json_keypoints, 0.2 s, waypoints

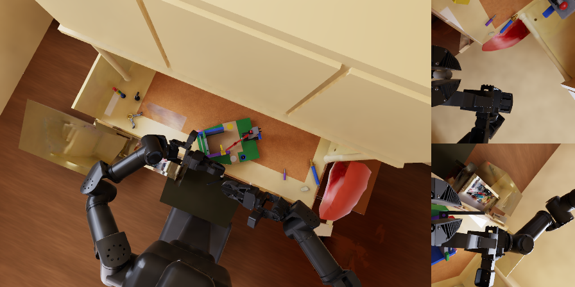R 356 -26 200, -2 93 -38, 79 25 57, 18. L 413 15 189, -2 -100 1, -59 2 81, 12. Camera 413 46 1126, 11 4 -99, 38 -93 0
{"right": {"points": [359.0, -137.0, 245.2, 341.4, -30.7, 189.1, 371.5, -21.2, 210.7]}, "left": {"points": [415.7, 134.8, 187.8, 403.4, 15.1, 201.8, 422.4, 14.5, 175.5]}}

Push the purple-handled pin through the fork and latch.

{"right": {"points": [360.4, -140.6, 247.4, 342.6, -34.4, 191.0, 373.3, -24.7, 213.0]}, "left": {"points": [415.7, 134.8, 187.5, 407.0, 15.0, 196.7, 418.7, 14.6, 180.5]}}
